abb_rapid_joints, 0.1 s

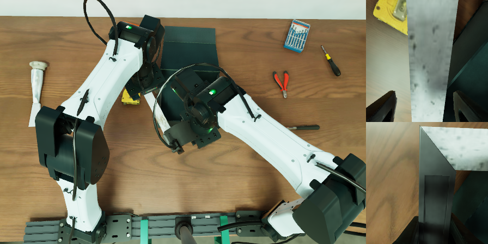R joints 40 99 81 -68 -8 -77, 242 -28 135, -4 9 -100, 90 44 0, 23. L joints -23 119 107 -77 0 -47, 377 104 128, -1 0 -100, 44 -90 -1, 52. Camera 63 29 785, 32 -4 -95, -3 -100 4
T_ROB_R: MoveAbsJ [40.1,98.7,80.7,-68.4,-7.7,-77.2], vmax, fine, tool0;
T_ROB_R: g_MoveTo 23.4;
T_ROB_L: MoveAbsJ [-22.6,118.9,106.9,-77.1,0.3,-46.7], vmax, fine, tool0;
T_ROB_L: g_MoveTo 51.8;

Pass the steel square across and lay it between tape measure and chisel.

T_ROB_R: g_MoveTo 0.0;
T_ROB_L: MoveAbsJ [-22.6,118.9,106.9,-77.1,0.4,-46.6], vmax, fine, tool0;
